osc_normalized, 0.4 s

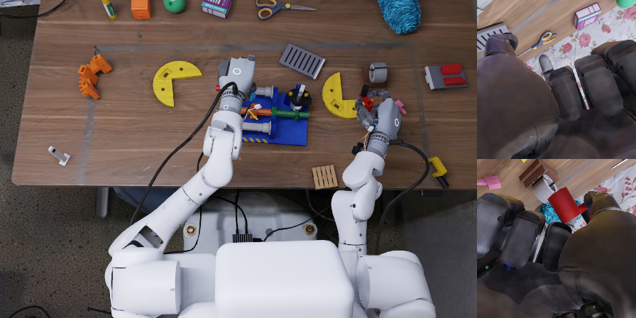R 499 -305 159, 69 30 -66, -37 93 4, 14, tips -53 -157 226, -52 -177 227, -25 -142 130, -7 -151 124, 12 -154 121. L 563 7 177, 42 -7 -90, 90 15 41, 35, tips -55 143 227, -55 188 228, -20 146 129, -1 148 123, 18 153 118. Camera -14 54 1279, 29 -1 -96, -2 -100 0

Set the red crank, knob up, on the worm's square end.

[0.057, 0.222, 0.013, 0.024, -0.060, 0.077, 1.00, 0.000, 0.000, 0.000, 0.000, 0.000, 0.000, 0.000, 0.000, 0.000, 0.000, 0.000, 0.000, 0.000, 0.000, 0.000, 0.000, 0.000, 0.000, 0.000, 0.000, 0.000, 0.22, 0.000, 0.000, 0.000, 0.000, 0.000, 0.000, 0.000, 0.000, 0.000, 0.000, 0.000, 0.000, 0.000, 0.000, 0.000]
